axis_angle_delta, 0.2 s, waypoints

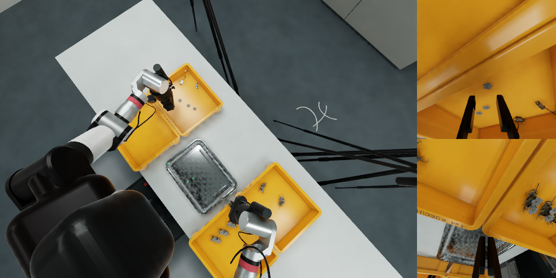R 294 -216 93, -4 7 -100, -88 -48 0, 3. L 377 412 51, -8 4 -100, 50 87 0, 32. Camera 301 -21 1019, 12 14 -98, 78 -63 0

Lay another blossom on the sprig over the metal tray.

right position: -1.7 -7.0 2.5; rotation: -0.74 -0.56 0.37 2.7; gripper: 0.0
left position: 0.0 0.0 0.0; rotation: 0.50 -0.79 -0.35 0.1; gripper: 3.2
